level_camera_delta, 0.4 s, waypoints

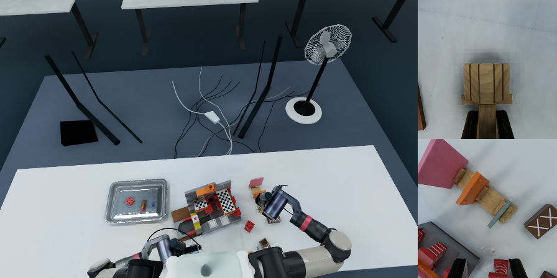R 269 1258 459, -3 94 34, 76 24 -60, 40. L -149 1398 237, 25 97 7, 25 0 -97, 16. Camera 1426, -1 82 57, 100 2 0

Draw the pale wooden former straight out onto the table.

R500500500500500500499 L500504499500500499485
